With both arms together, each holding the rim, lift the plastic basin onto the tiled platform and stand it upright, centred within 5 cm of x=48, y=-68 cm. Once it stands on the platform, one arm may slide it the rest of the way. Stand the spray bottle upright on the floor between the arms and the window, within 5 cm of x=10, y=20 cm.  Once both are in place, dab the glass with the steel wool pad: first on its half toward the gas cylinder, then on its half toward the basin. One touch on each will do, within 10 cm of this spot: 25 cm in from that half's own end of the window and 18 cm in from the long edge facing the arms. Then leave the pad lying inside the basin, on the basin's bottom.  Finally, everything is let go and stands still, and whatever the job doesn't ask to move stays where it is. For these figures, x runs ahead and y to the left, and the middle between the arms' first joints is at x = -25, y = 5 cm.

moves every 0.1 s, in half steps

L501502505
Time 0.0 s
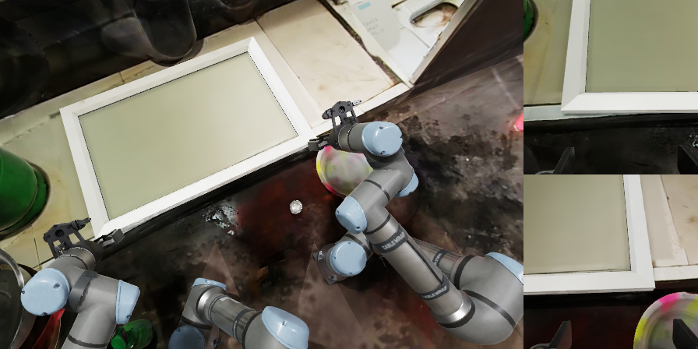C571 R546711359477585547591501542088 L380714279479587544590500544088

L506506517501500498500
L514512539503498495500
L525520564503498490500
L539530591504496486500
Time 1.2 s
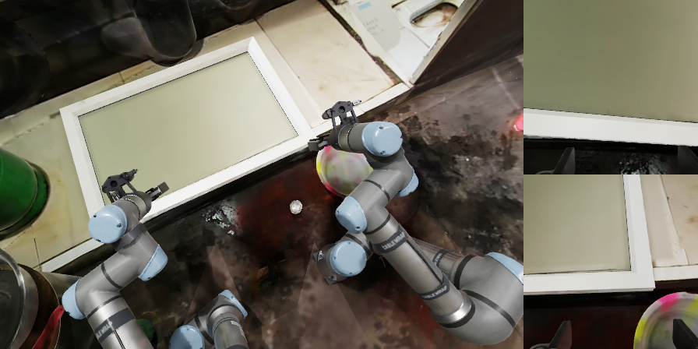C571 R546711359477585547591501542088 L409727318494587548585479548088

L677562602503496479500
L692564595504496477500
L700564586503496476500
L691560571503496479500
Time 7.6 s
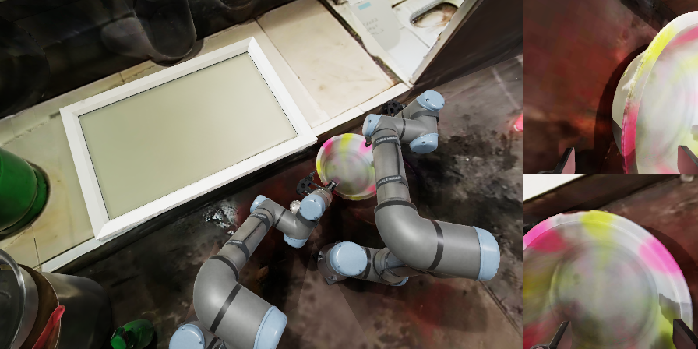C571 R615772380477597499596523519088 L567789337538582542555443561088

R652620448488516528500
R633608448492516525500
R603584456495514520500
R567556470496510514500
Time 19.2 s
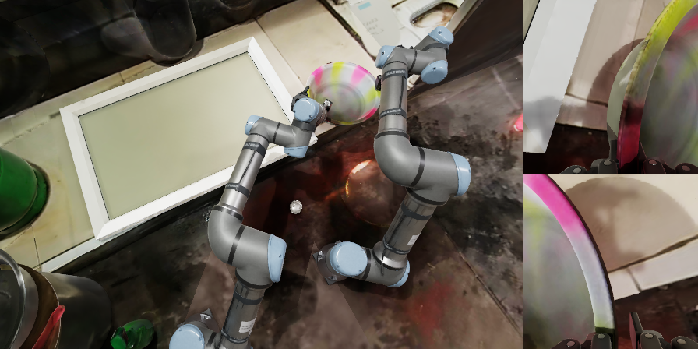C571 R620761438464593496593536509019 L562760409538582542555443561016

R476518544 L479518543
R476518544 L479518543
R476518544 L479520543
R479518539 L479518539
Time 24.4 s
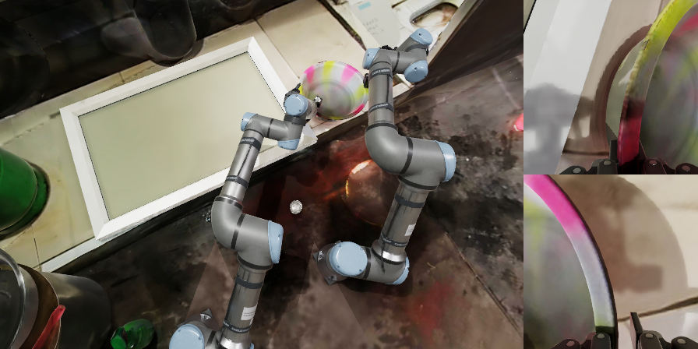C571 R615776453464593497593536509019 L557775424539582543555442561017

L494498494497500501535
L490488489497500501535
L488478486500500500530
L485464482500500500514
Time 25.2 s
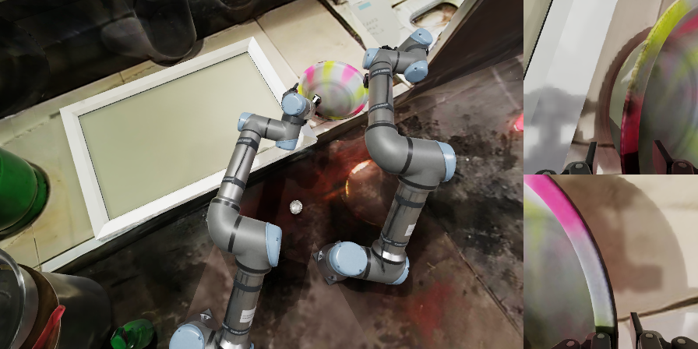C571 R615776453464593497593536509019 L554770420538582542555443561051

L484460484
R499502502 L484460484
R501500503499502497490 L485460482
R502500504499504497490 L483458481
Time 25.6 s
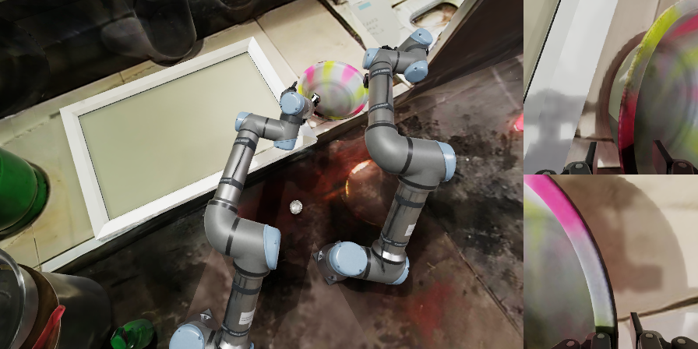C571 R615776453464593497593536509019 L552766419538582542555443561051

R503500506499506497490 L482456480
R505498508499508497490 L482454480
R505498508500508496490 L482452480
R505498508500508496490 L481452477
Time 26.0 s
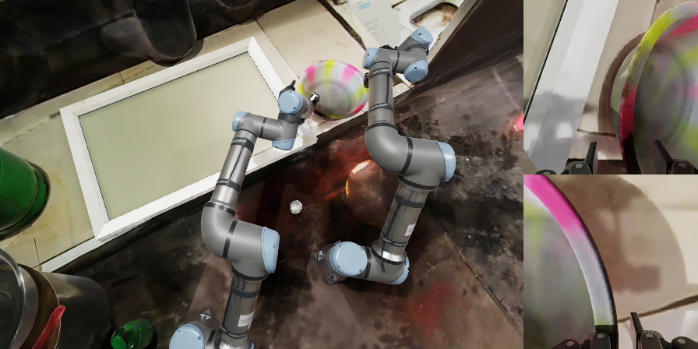C571 R615776453465594497594535506019 L550761416538582542555443561051

R505498508500508496490 L481452477
R503498506501506498490 L485460482
R507498511501512498490 L489462480500500500519
R510498518501520498490 L491462476500500500519
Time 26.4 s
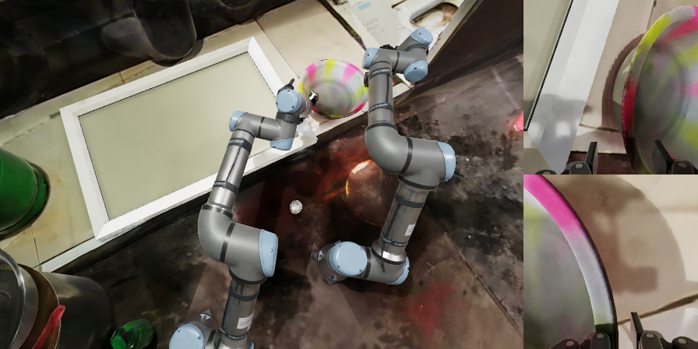C571 R616776454466594498594534503020 L548756414538582542555443561051

R516498524501526498490 L493462473500500500519
R517500526500530500490 L494462471500500500519
R518500529500532500490 L495460469500500500509
R517500531500534500490 L496460467
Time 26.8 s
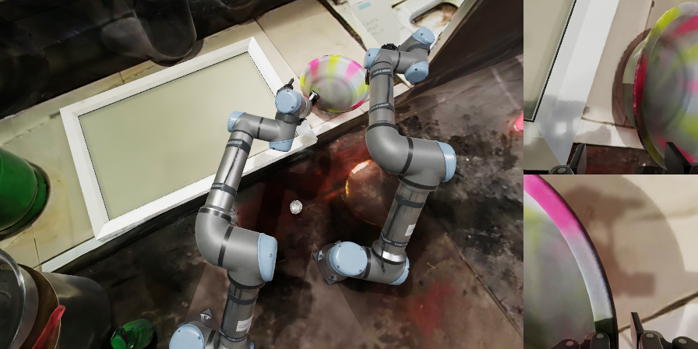C571 R618776457466594502594534492020 L547752411538582542555443561070

R516500532500534500490 L496458467
R515500530500534500490 L498460468
R514500531500532500490 L496460467
R512502530500532500490 L496460467
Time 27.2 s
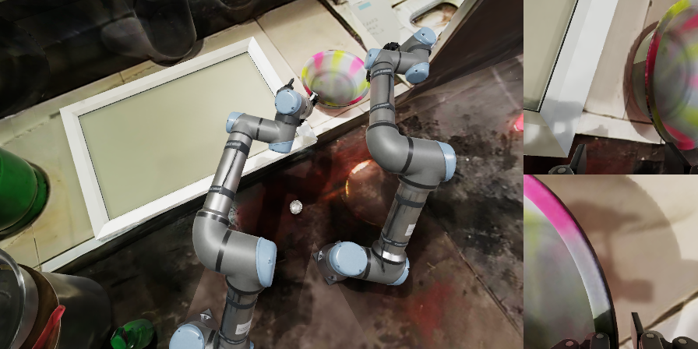C571 R619776461467594507592534479020 L547748407538582542555443561070

R512502530500532500490 L497460466
R511502529501530498490 L496460467
R508502526501526498490 L497460466
R507500520501522498490 L497460466
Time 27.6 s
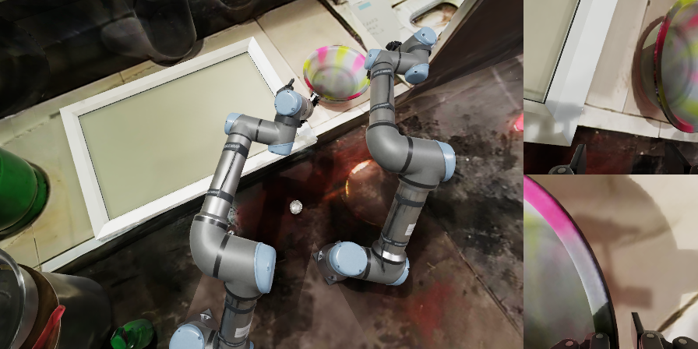C571 R621776464468594511589534468020 L546744404539582542555443561070

R504502516500518500490 L497460466
R502502513500516500490 L496460467
R501502510500510500533 L496460467
R500504507500506500533 L496460467
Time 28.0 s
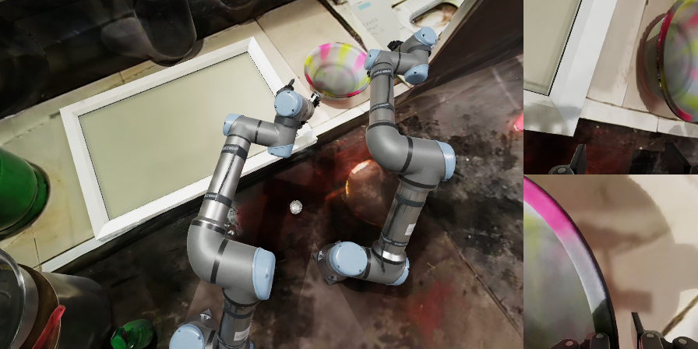C571 R621776466469594513586534463020 L546740400539582542555443561070

R500504504500504500533 L497460466
R499504502500502500533 L496462467
R502492501500502500540 L496470475
R505478499500500500524 L498478483
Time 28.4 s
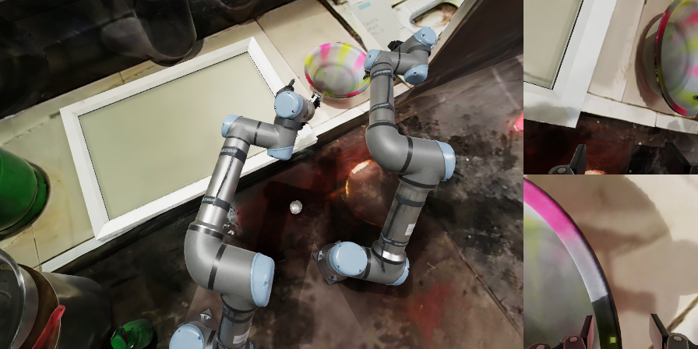C571 R621776466469594514586534462053 L546736397539582542555443561070

R509468496500500500509 L499486490
R513458494500500500509 L500490493
R514454492500500500506 L500494496
R514450492 L500494496
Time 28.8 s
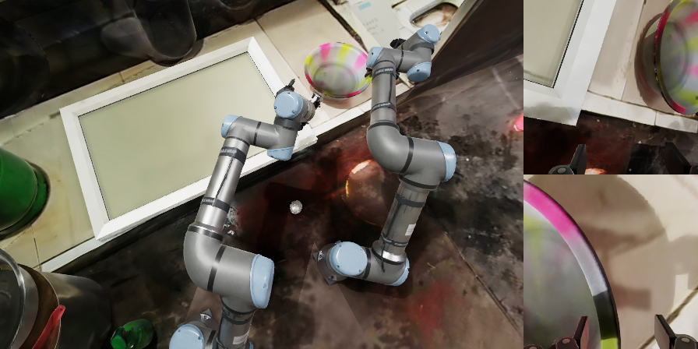C571 R623772465469594513586534461061 L546735396539582542555443561070

R516448493 L499496497
R515448495 L499496497
R512458495 L499496497
R507460492501500498526 L499496497
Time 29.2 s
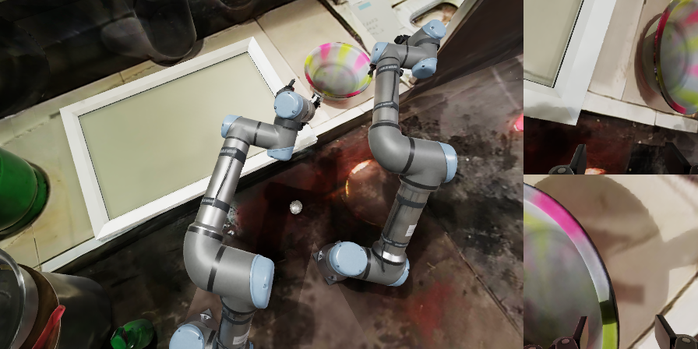C571 R624767465469594513586534461062 L546735396538582542555443561070

R504464489501500498526 L499496497
R501464487501500498526
R500466484501500498526
R499468486500500500519
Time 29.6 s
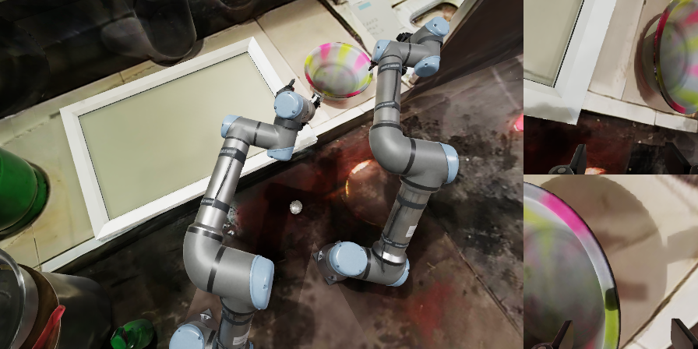C571 R625763463469594514586533462087 L545734395538582542555443561070

R499472486
R499474486
R498474487
R499474490
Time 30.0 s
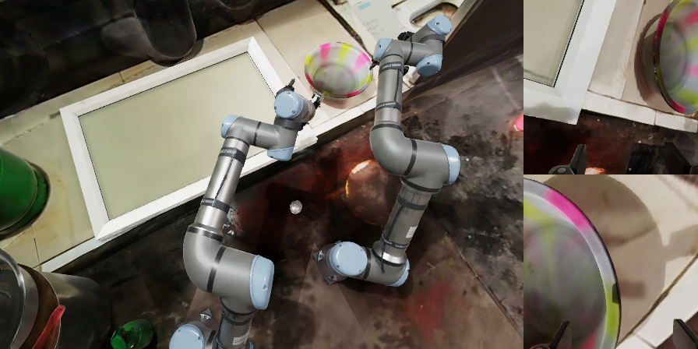C571 R625760462469594513586533461088 L546734395538582542555443561070

R499478490
R499480490
R498480492
R498482492
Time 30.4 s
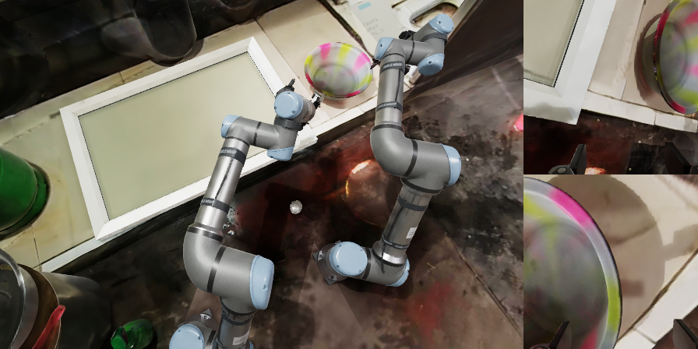C571 R624758461469594513586534461088 L546734395538582542555443561070

R500486493
R500486493
R499488495
R499488495
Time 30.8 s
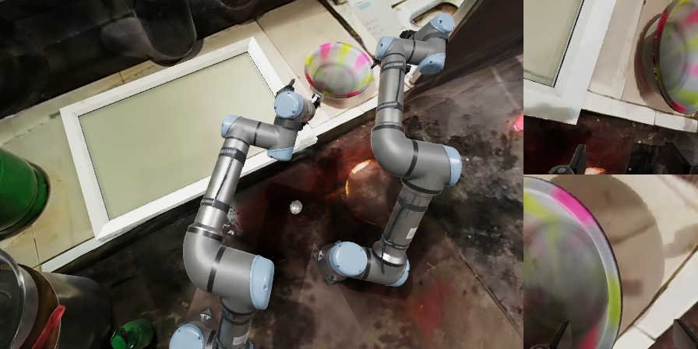C571 R624757460469594513586534461088 L546734395538582542555443561070

R499488495
R499488495
R499488495
R499490495
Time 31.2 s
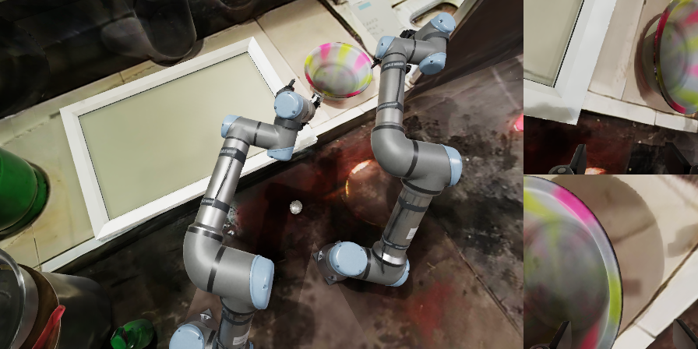C571 R624756460469594513586534461088 L546734395538582542555443561070

R499490495
R499490495
R499490495
R499488495
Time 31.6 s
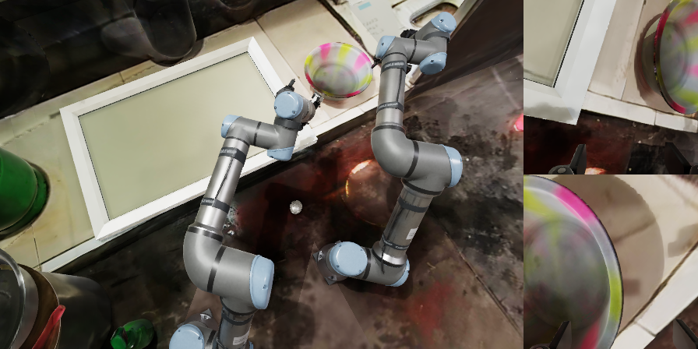C571 R624755459469594513586534461088 L546734395538582542555443561070

R500490496
R500492496
R499494497
R499494497
R499496497
R498496499
R498496499
R500496500
R500496500
R500496500
R500496500
R500496500
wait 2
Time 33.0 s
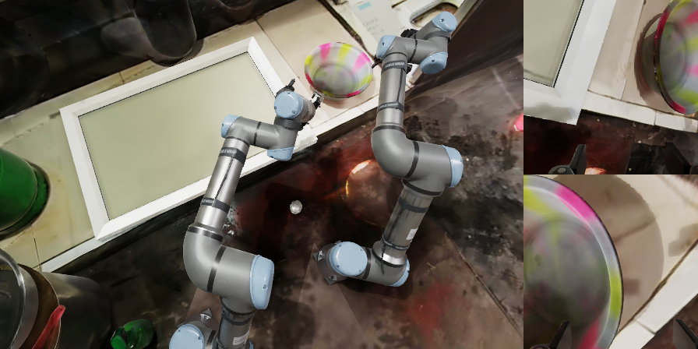C571 R624755459469594513586534461088 L546734395538582542555443561070

L486496496499498502500
L448484481495492504500
L391468457489484507500
L323448421482474510500
L260434375476464514500
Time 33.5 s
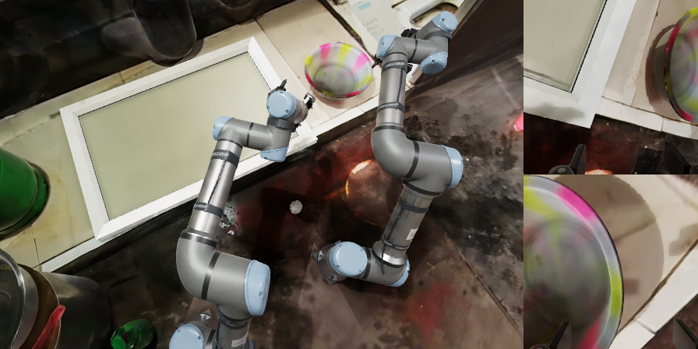C571 R624754459469594513586534461088 L535731391534585541553447566070

L298446390480470511500
L265446348473464514500
L327462380480472511500
L290464328474466513500
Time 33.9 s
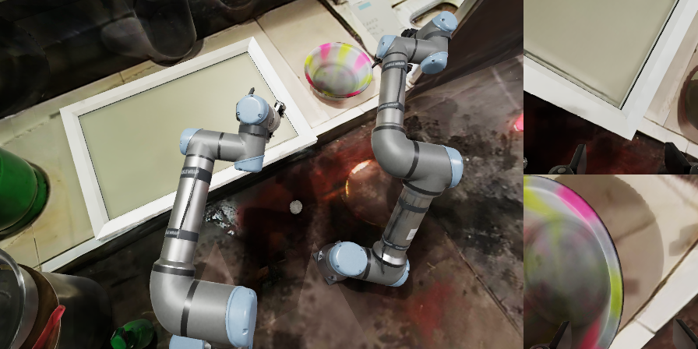C571 R624754459469594513586534461088 L508725376524590536545457578070

L342474363481474509500
L305480304472464512500
L351488343479472508500
L321498283471464511500
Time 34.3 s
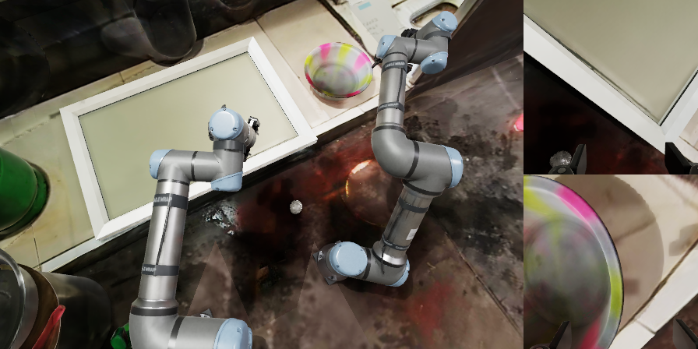C571 R624754459469594513586534461088 L487722356516594529536467587070

L367500329478472510500
L347514271471466511500
L388514320479474508500
L375528271472468509500
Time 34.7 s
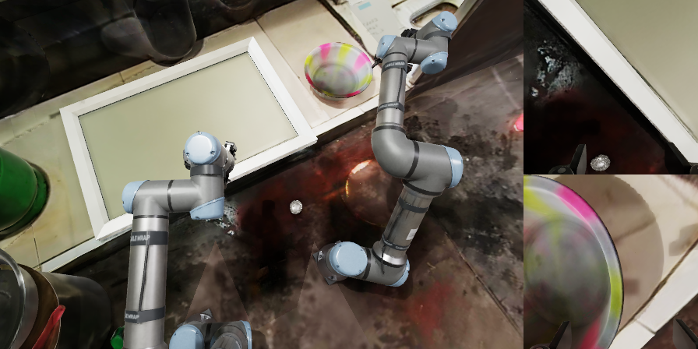C571 R624754459469594513586534461088 L470722332509597521526478594070

L378544238469464510500
L405540284474470508500
L412552267472468509500
L429558277473470507500
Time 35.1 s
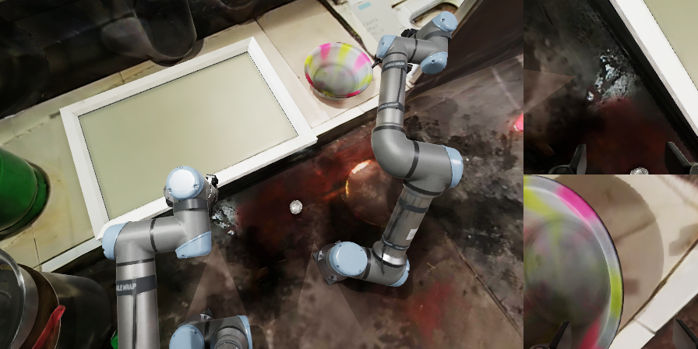C571 R624754459469594513586534461088 L457727304503599510514490599070

L441558293475472506500
L457550333479478504500
L472536386486486504500
L485524431492492502500
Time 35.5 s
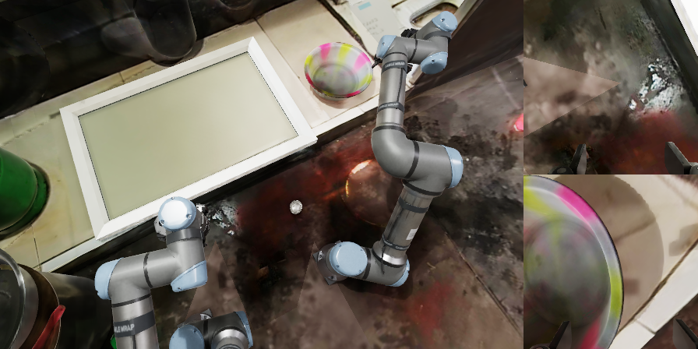C571 R624754459469594513586534461088 L451733284501600501504499600070

L494514464495496501500
L497508482
L498504492
L498502496
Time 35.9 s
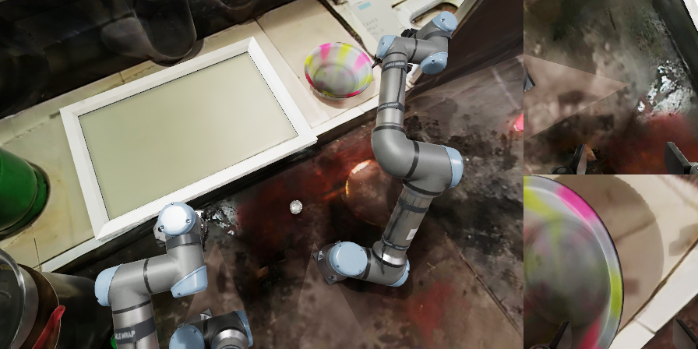C571 R624754459469594513586534461088 L451734281500600500503500600070

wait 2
L496500500500498500500
L485502498500492500500
L465502496500484500500
L441504493500472500500
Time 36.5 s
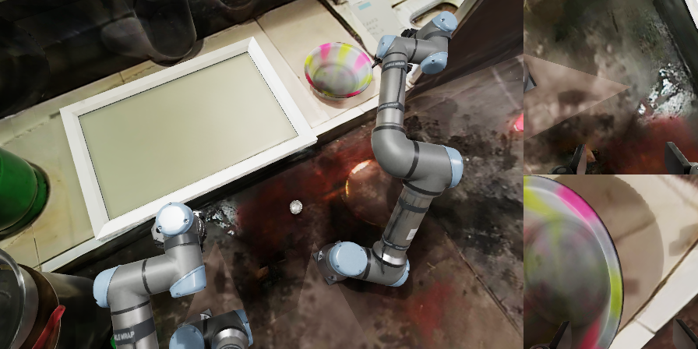C571 R624754459469594513586534461088 L449734280500600499500501600070

L417506488500460500500
L393508481500450500500
L373510472500438500500
L355512459498428499500
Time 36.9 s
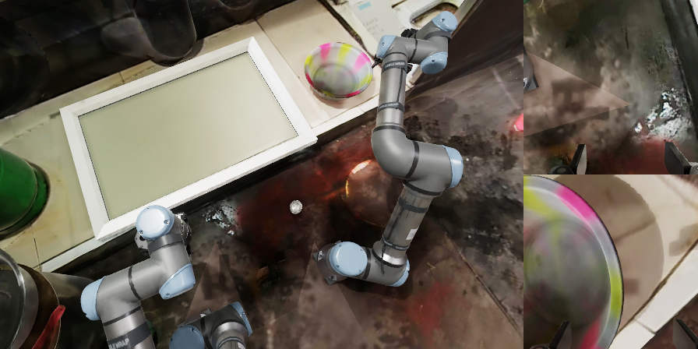C571 R624754459469594513586534461088 L437735278500600499480501598070

L342514444497418501500
L336516427497410501500
L334518411497404501500
L337520395498400499500
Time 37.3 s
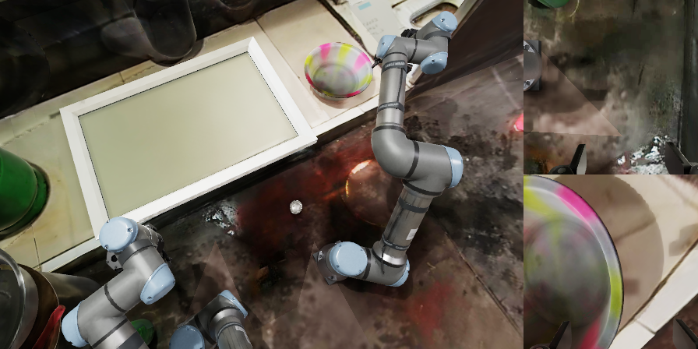C571 R624754459469594513586534461088 L417737270501600498447502585070

L343522380498394499500
L354522365498392499500
L367524355498388499500
L383524348497388498500
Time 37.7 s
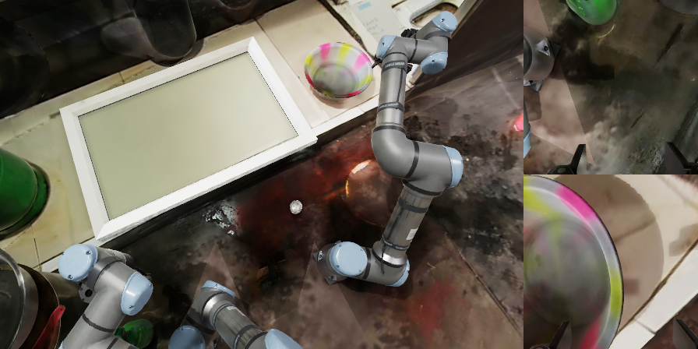C571 R624754459469594513586534461088 L399740255502600498415503553070

L400526343497388498500
L417526342497390498500
L435526343499392497500
L450526348499396497500
